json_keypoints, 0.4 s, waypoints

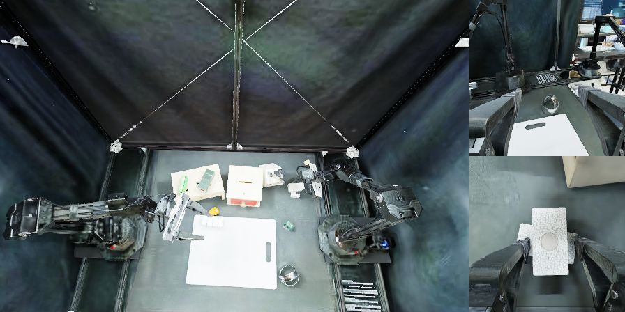R 228 -294 33, -4 64 -77, 100 7 1, 48. L -15 88 324, -28 -96 5, -96 29 6, 61. Camera -168 8 1128, 45 -1 -89, 2 -100 2
{"right": {"points": [232.2, -370.3, 125.3, 193.7, -295.9, 32.8, 261.8, -291.4, 33.3]}, "left": {"points": [19.0, 202.7, 318.0, -54.0, 99.4, 326.0, 23.8, 76.1, 321.2]}}

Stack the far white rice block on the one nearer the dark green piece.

{"right": {"points": [230.9, -370.3, 134.3, 184.8, -296.9, 41.9, 265.7, -290.7, 42.1]}, "left": {"points": [19.0, 202.7, 317.8, -54.0, 99.4, 325.9, 23.8, 76.1, 321.1]}}
